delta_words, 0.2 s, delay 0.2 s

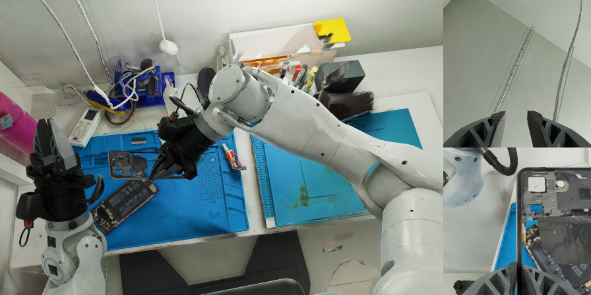R -136 672 201, -70 55 -45, -30 35 89, 4. L -287 498 233, -3 -66 75, 91 -33 -25, 17. Camera 834, 0 93 37, 100 0 0

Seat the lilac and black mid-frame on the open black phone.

R left 18 down 14 near 3 tipaway 4 ccw 5 tipright 2 close 4 L left 10 down 6 near 6 tipnear 2 ccw 2 tipleft 1 open 1
